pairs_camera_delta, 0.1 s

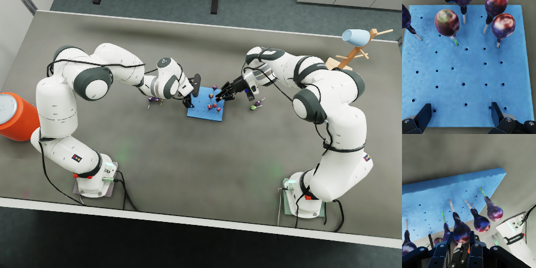R 94 -198 1267, -81 45 39, 7 72 -69, 24. L -42 -193 1332, 35 36 86, -13 93 -34, 85. Camera 1206, 2 -34 -94

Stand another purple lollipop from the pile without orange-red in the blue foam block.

R: position x=-1 y=+2 z=+4 rotation rx=+0.4 ry=-0.3 rz=+0.2 grip=-24 | L: position x=+0 y=+3 z=+7 rotation rx=+0.0 ry=+0.0 rz=+0.3 grip=-1
